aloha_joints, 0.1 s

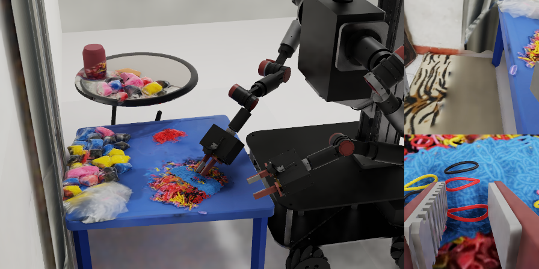R joints 132 -120 -120 -42 -17 46 23, 496 120 34, 68 32 -67, 42 -91 0, 23. L joints -49 -89 107 -141 28 34 -20, 390 397 141, 93 -1 -37, -1 -100 1, 70. Camera 810 1720 1118, -17 -85 -50, -98 19 0
[-0.860, -1.547, 1.861, -2.455, 0.493, 0.602, -0.348, 1.00, 2.305, -2.100, -2.088, -0.724, -0.291, 0.800, 0.402, 0.32]

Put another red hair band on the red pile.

[-0.860, -1.547, 1.861, -2.455, 0.493, 0.602, -0.348, 1.00, 2.252, -2.077, -2.075, -0.886, -0.371, 0.922, 0.455, 0.25]
